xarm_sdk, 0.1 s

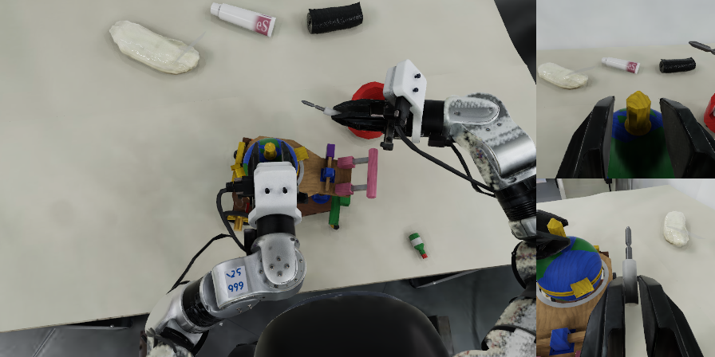R 369 -89 208, 36 89 -28, 93 -37 -1, 10. L 331 15 201, 99 -6 -9, -7 -100 -2, 32. Camera 94 49 686, 37 -5 -93, -13 -99 0
right.set_servo_cartesian([369.1, -88.9, 208.4, -178.7, -73.9, 66.9])
right.set_gripper_position(100)
left.set_servo_cartesian([331.4, 14.6, 201.2, -166.1, -84.8, -17.5])
left.set_gripper_position(334)

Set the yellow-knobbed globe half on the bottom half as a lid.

right.set_servo_cartesian([369.2, -89.1, 208.5, -178.8, -74.0, 67.0])
right.set_gripper_position(0)
left.set_servo_cartesian([331.6, 14.8, 201.3, -166.8, -84.9, -16.9])
left.set_gripper_position(370)
